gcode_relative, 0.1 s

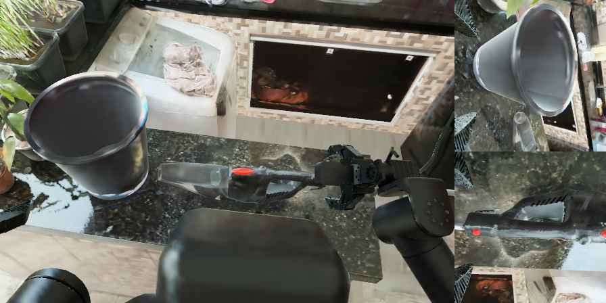R 485 -181 99, 42 33 -85, 87 11 47, 95. L 265 450 272, 76 -28 -59, -35 -94 -1, 95. Camera -2 1 867, 57 8 -82, 15 -99 0

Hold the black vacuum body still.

T1 G91 G1 X-0.1 Y0.9 Z-0.6
